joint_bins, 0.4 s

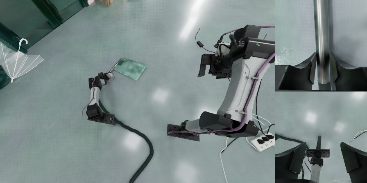R joints -11 86 110 -88 -6 -10, 276 -353 630, 44 2 -90, 0 -100 -2, 87. L joints 27 196 131 31 10 63, 562 591 28, 81 20 -55, -31 -64 -70, 35. Camera -91 -81 1105, 42 17 -89, 18 -98 -10

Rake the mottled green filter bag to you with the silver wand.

128 128 128 128 128 128 255 121 120 111 134 140 137 0
